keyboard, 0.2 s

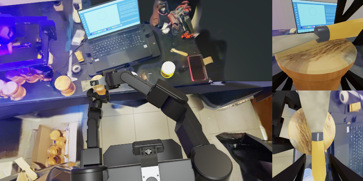R -173 1125 408, -35 89 29, -20 -37 91, 45. L -221 1195 397, 11 4 99, 99 1 -11, 77. Camera 1252, -1 96 30, 100 1 0

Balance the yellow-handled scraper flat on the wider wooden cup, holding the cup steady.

R> d1 r7 w1 z7 L> x7
